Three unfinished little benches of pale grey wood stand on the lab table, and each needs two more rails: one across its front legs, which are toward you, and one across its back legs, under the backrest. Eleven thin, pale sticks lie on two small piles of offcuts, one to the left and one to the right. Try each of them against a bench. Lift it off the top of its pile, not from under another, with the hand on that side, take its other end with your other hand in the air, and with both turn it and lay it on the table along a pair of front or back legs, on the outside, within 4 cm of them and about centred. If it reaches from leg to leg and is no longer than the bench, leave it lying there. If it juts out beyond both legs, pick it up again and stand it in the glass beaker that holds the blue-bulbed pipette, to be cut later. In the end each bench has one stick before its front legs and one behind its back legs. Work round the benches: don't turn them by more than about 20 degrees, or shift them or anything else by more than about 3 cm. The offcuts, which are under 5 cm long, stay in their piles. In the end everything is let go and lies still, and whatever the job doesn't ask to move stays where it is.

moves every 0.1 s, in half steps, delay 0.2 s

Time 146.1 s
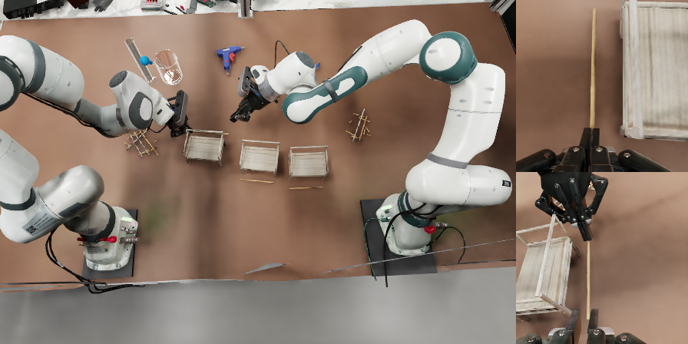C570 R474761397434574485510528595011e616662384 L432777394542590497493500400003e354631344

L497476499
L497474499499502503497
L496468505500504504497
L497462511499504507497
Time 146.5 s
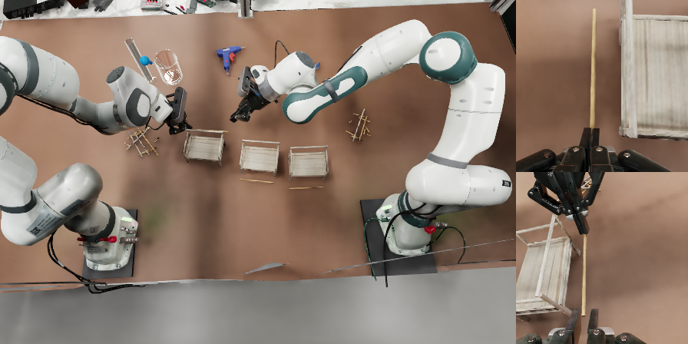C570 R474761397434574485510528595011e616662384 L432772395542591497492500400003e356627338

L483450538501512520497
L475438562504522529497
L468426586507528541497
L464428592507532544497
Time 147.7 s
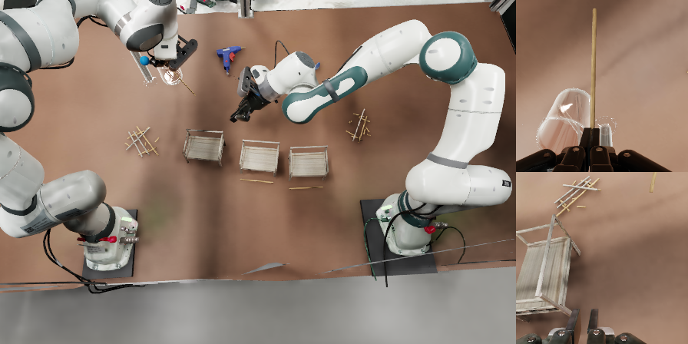C570 R474761397434574485510528595011e616662384 L414731445472593523437500423003e368626336

L467430598532532531497
L469430597532530528497
L473454579529526521497
L479474560523520515497
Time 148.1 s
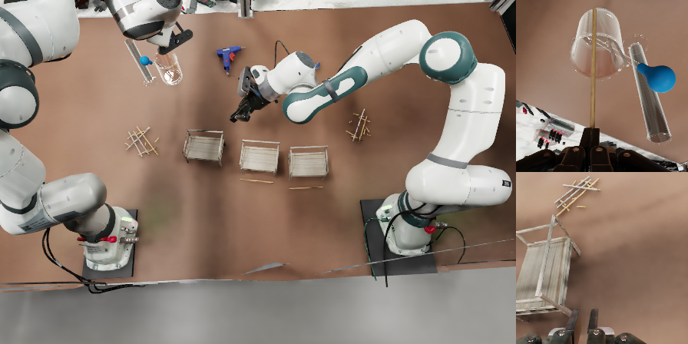C570 R474761397434574485510528595011e616662384 L406715468461575554419500442003e368627339

L491522527513512507497
L502554508506506504497
L508576494
L505570493
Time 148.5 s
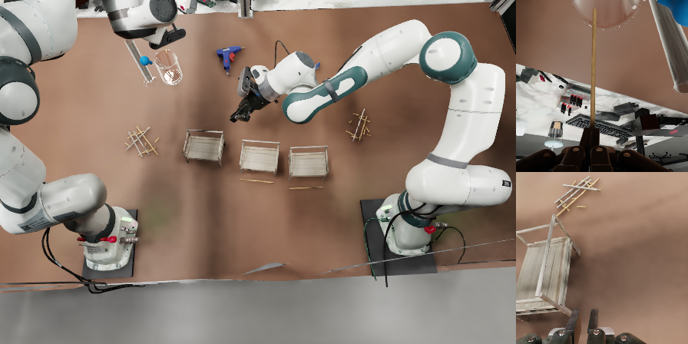C570 R474761397434574485510528595011e616662384 L404721473462568563414500449003e367629342

L504570491
L506572490
L507570492
L504566494
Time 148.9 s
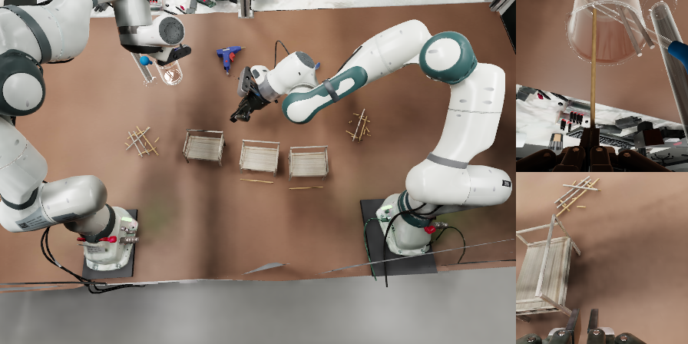C570 R474761397434574485510528595011e616662384 L406735471463568563414500449003e367632347

L503548496
L503532496
L500508500
hold
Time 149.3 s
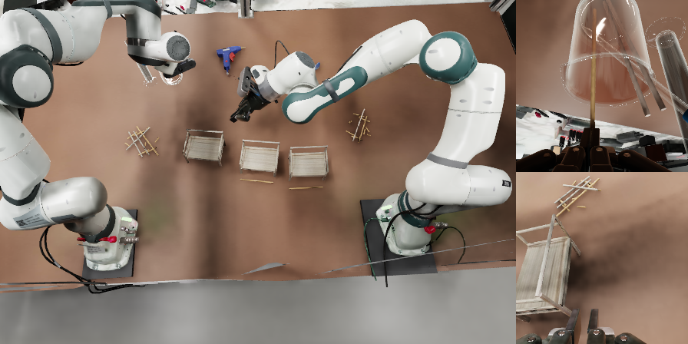C570 R474761397434574485510528595011e616662384 L407746470462568563414500449003e367636352

L498496501
L498496501
hold
hold
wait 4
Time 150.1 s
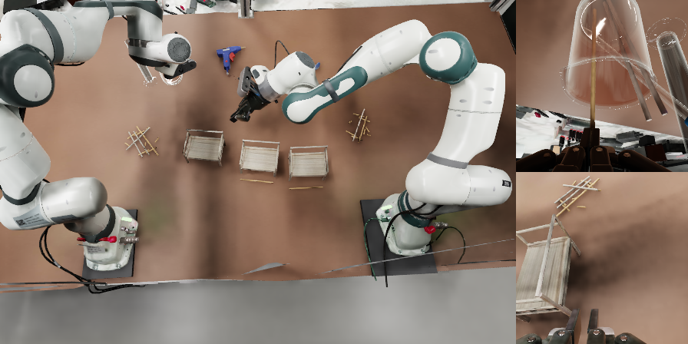C570 R474761397434574485510528595011e616662384 L407746470462567563414500449003e367636353

L500500500500500500517
R499500498 L498498501500498500517
R494492501503492501500 L502482495500500500515
R487484505506482499500 L506466490500500500506
R473468514513466498500 L511428478
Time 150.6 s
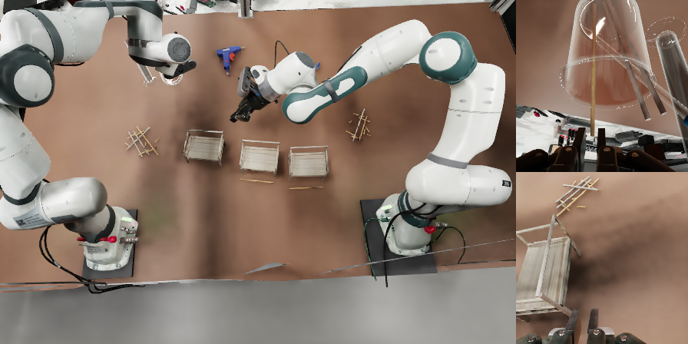C570 R474761397434574485508527596011e616663385 L407745470462567564414500448020e368635351

R464456518518454500500 L512406471
R452448520520444503500 L501420453494486496500
R448450522522436507500 L486452437490474494500
R447454523520438508500 L466500412483454488500
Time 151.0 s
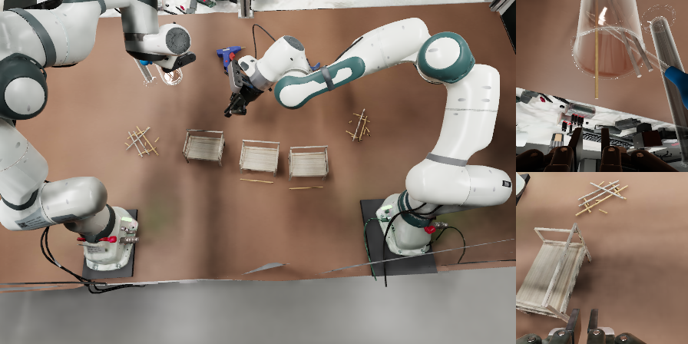C570 R467752400441576474476514596011e613669387 L408728464460567562417501445020e370629341

R448456522518442509500 L451518395479436481500
R461466515513456507500 L446530381480432479500
R473476514507470505500 L449530387486432476500
R488490508504486503509 L448540385489432474491
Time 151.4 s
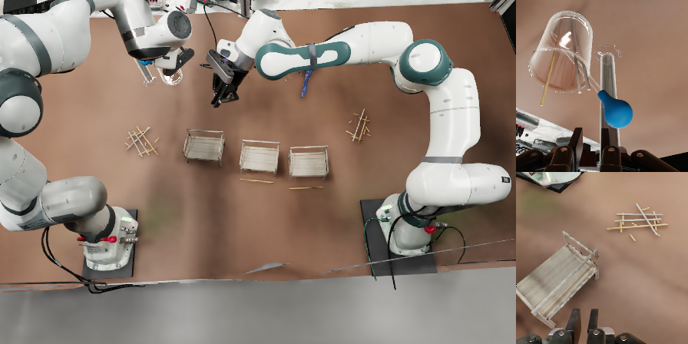C570 R457743404450577460436498577011e603678387 L398731440448581528453501412020e372624331

R497494504501498502509 L449548387491434473491
R500498500500500500505 L452560392495436473494
L454566396500438473500
L455576399502440474500
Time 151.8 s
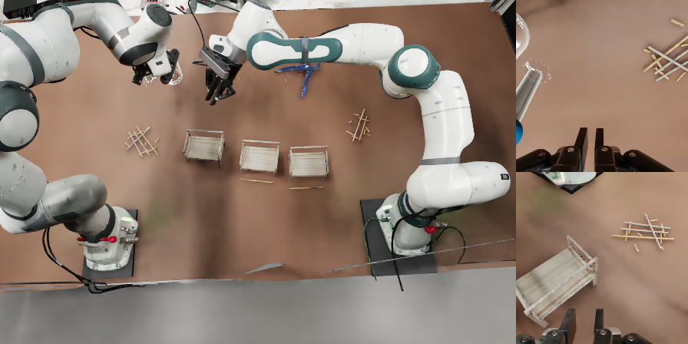C570 R455743404451577459433497574021e599681387 L388740419455590502497500400011e373621323

L458580405505442475500
L460582408510444475500
L460582408512444476500
L457580407514444479500
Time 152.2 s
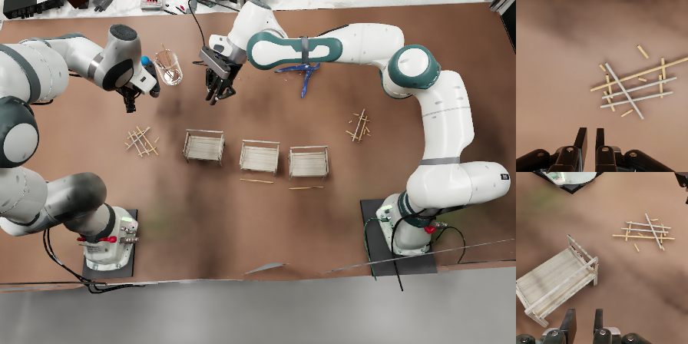C570 R456742405451577459433497574020e599681387 L378757398475596488542500409012e374619313

L461578410515444481500
L471560434513458486500
L476544454511470490500
L492518484506486495500
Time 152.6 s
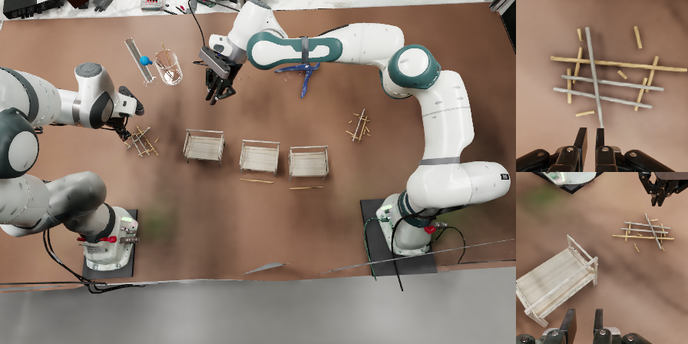C570 R456742405451577459433497574020e599681387 L369773379492599491574500432012e375619308

L499506498
L505500506
L504500503
hold
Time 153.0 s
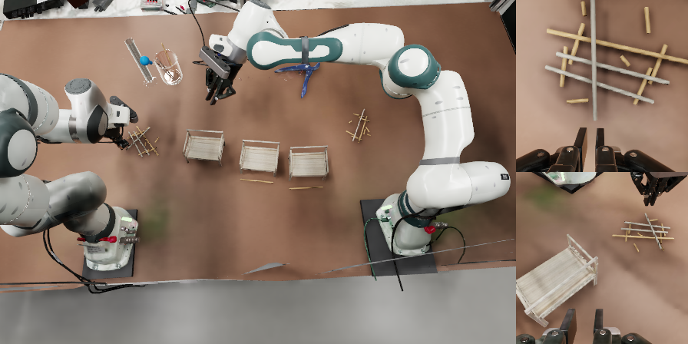C570 R456742405451577459433497574020e599681387 L368775377495600493577500437012e374619308

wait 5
L506520508
L515538517
L514550520
L507544514
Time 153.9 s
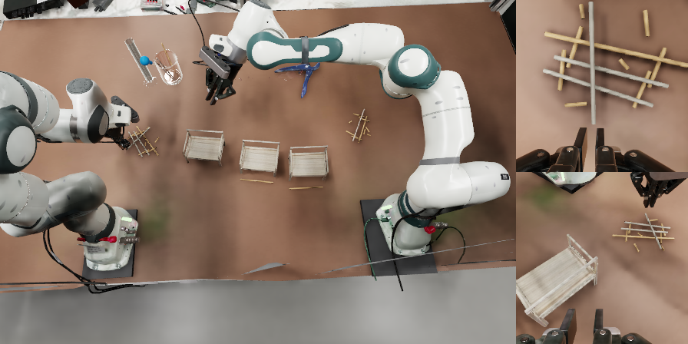C570 R456742405451577459433497574020e599681387 L370779378495600493577499437012e371620313

L498524505
L501512502
hold
hold
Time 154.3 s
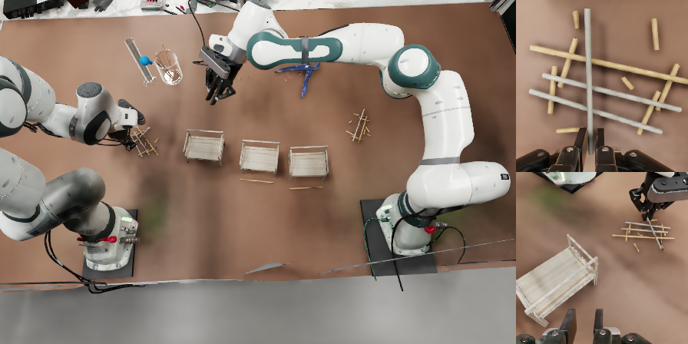C570 R456742405451577459433497574020e599681387 L371785379495600493578499437012e364622325

L500500500501500502488
L501500502501500502488
L500490500500500500491
L500478500
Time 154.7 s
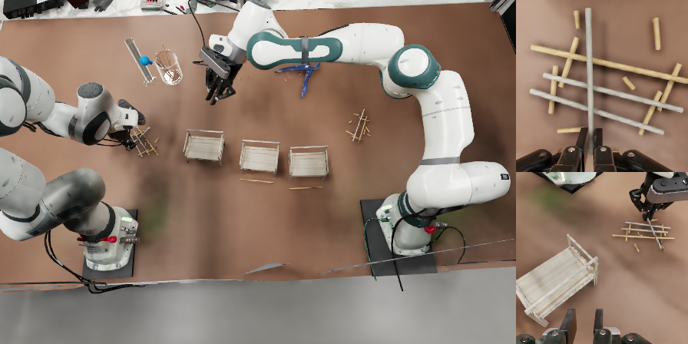C570 R456742405451577459433497574020e599681387 L371785379494600493577500437003e365621324

L499446498
L500422496
L524414494
L543424496498502501497
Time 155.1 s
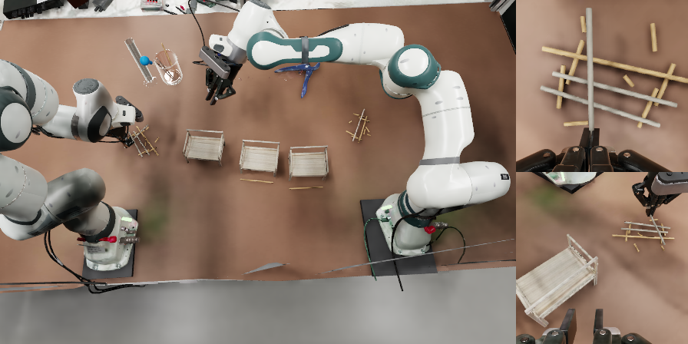C570 R456742405451577459433497574020e599681387 L371776380495600494578500437003e372620314

L577444501497506499497
L600454503499508498497
L617458501499508498497
L613458501497508499497
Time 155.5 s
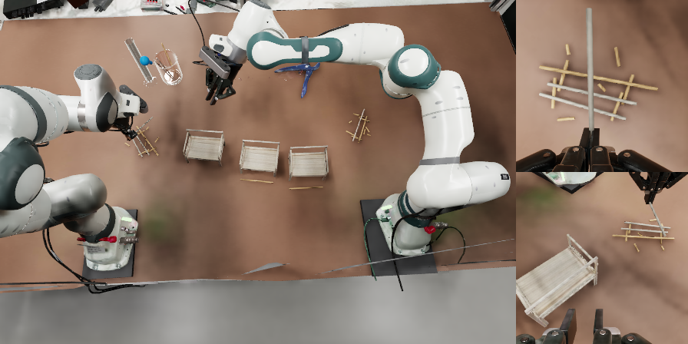C570 R456742405451577459433497574020e599681387 L386763381495600493575499433003e380620296

L610456505496508500497
L612458504497508499497
L611460502498506501497
L605462503498506501497
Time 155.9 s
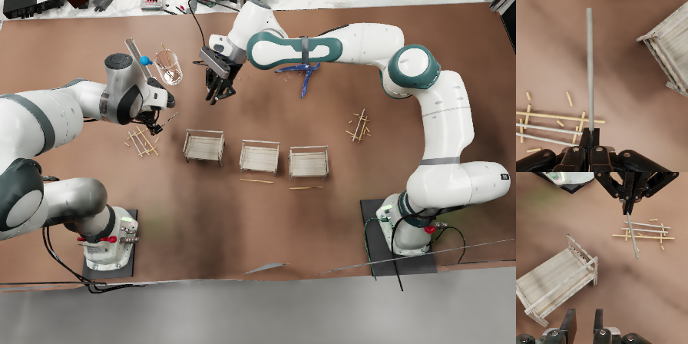C570 R456742405451577459433497574020e599681387 L414753381496600493569497428003e382620294

L581470504498506501497
L556478505498504501497
L521492501
L506498499
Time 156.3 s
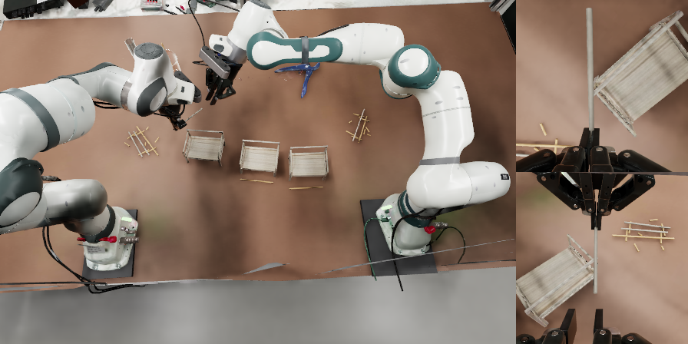C570 R456742405451577459433497574020e599681387 L429747382497600492567496425003e382620296

L495502498
hold
hold
hold
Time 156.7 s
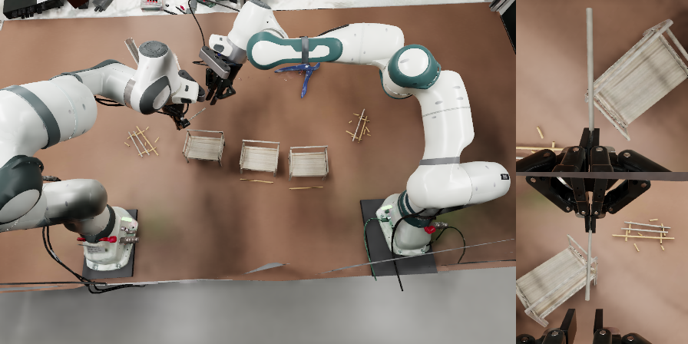C570 R456742405451577459433497574020e599681386 L430747382496600492566496425003e382620297

R486506487
R471512474
R465518471
R469522480
R486516494501502502493
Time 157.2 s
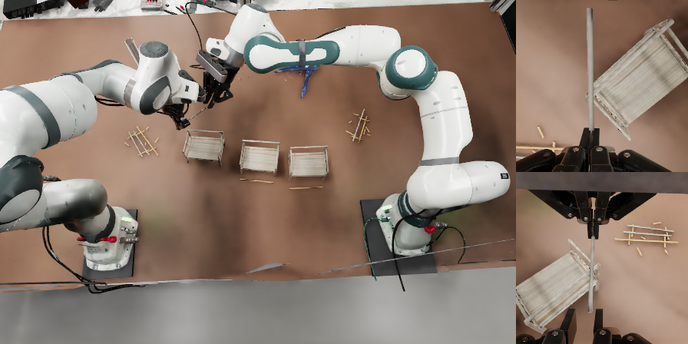C570 R451744400451577459433497574020e597682386 L430747382496600492567497425003e382620297

R493510499501502502493
R498504501
hold
R499500498500500500487
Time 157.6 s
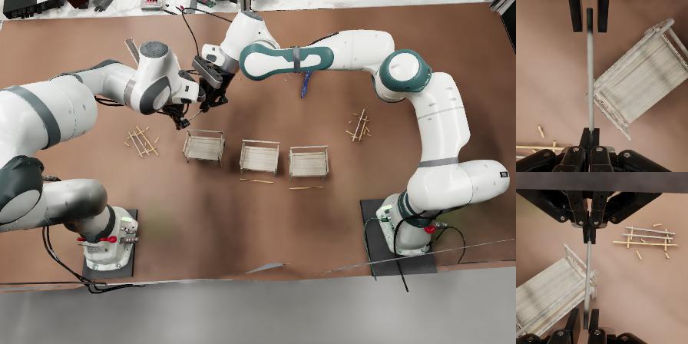C570 R449747399451577459433497575013e594683385 L430747382496600492567497425003e382620297

R499500498500500500487
R506500477500512500491 L500500487500512500497
R515500454499526498500 L499500471499526498497
R525500418500542500500 L505500448498542496497
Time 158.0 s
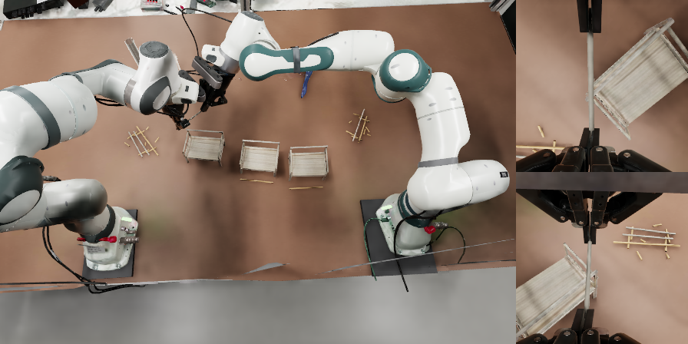C570 R449747398450577460436498576003e597680385 L429747381495600492564497423003e382620295

R521500440500530500500 L508498462498528496497
R523500430503536501497 L508500458496532497497
R522500410496550497497 L507500452496550497497
R528502383502558499497 L513500428495562498497
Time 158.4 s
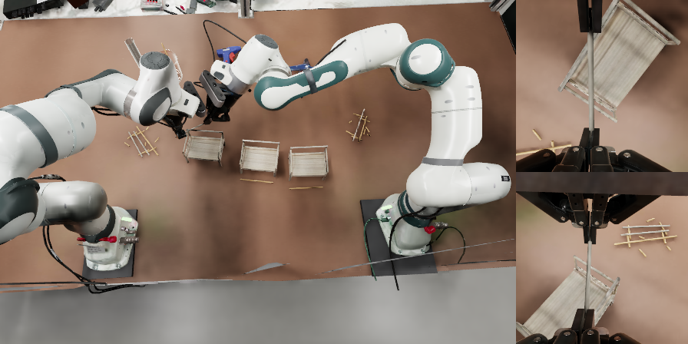C570 R453747384442577473457500590003e603665381 L430747373494599492542496409003e381621287

R517498424503536501497 L509498453499534498497
R507508443504532500497 L505506466499530498497
R502510468499526503497 L502510486499522498497
R512522449504522498497 L512514462502530499497
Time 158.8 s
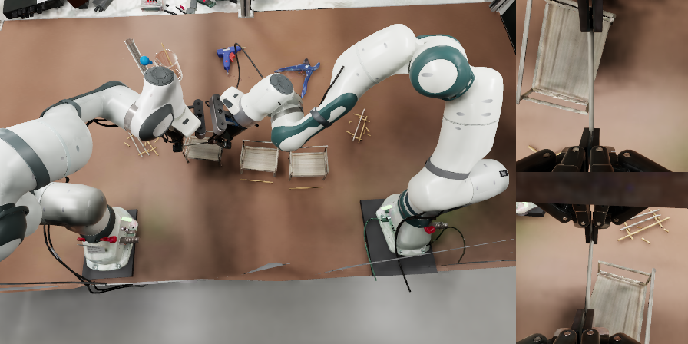C570 R457748364437577494491500600003e595644361 L431748362491599493508494401003e377622280

R508502462502524499497 L509504478504522498497
R505526466506520499497 L506540477513516498497
R503532480514514502497 L506534490510508497497
R500562473521514503497 L503564483516510496497
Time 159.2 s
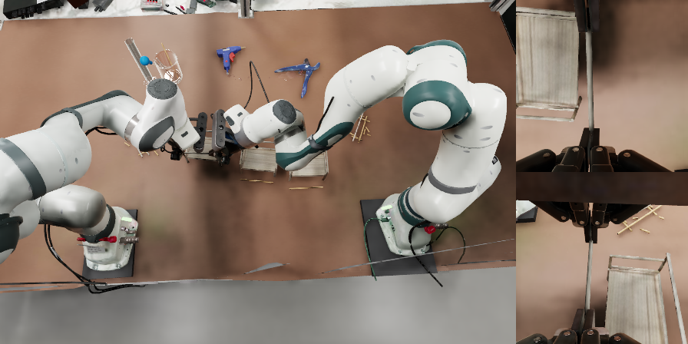C570 R459750356437578504504498600003e586638343 L433750358491600498494497400003e377622278

R497592481535512502497e395552307 L499590489528508497497
R500626487550508497497e381596275 L501626493542504494497
R493620499559504501497e386624268 L493616499538500496497
R492602511564502503497e407640269 L494594510532500497497
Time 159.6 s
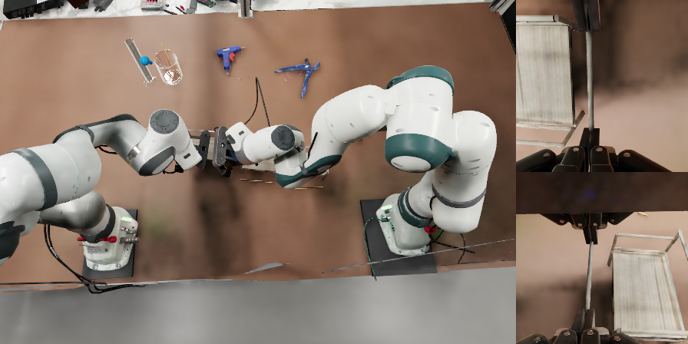C570 R460765351440579514509489599003e574643320 L434767355494598519489518402003e382623280

R498574514559500501497e440628304 L497568513528500497497e613542492
R499556507545500500497e467610351 L500562504528500497497e610552469
R500536500522502500497 L501554502523500497497e599554465
R500524504509500495497 L501546506519498497497e584552471
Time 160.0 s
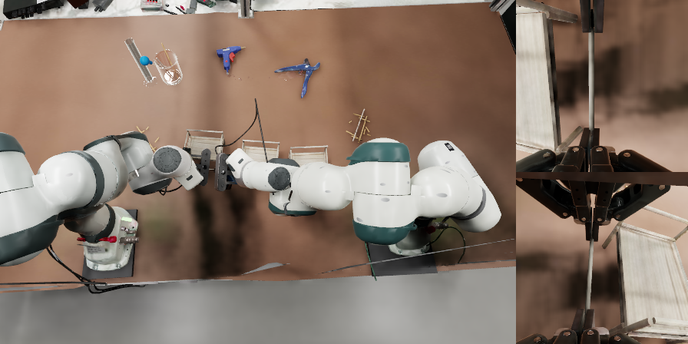C570 R459781353439569540510456589003e561661294 L433779356495594534489533406003e397627283

R496506506 L497524508510498497497
R496500497 L497506499
R499494498
R500494500
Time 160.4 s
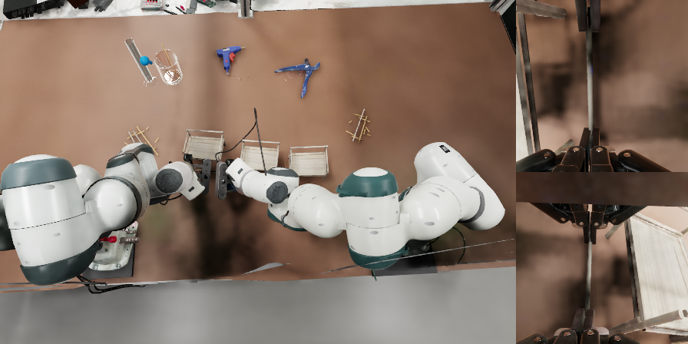C570 R459785353441568543509453588003e559669285 L433785356496591542490541409003e408634279

R500496500
hold
hold
hold
hold
